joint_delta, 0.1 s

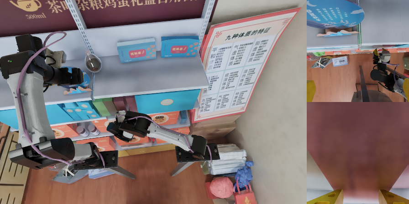R joints 67 173 93 38 57 38, 322 158 59, 93 5 -38, 5 -100 0, 36. L joints 13 77 97 -84 6 10, 274 299 556, 44 0 -90, 4 -100 2, 94. Camera -141 -37 1093, 47 -2 -88, -7 -100 -2

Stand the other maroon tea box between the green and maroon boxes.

R484508510517484476499 L500500500500500500501
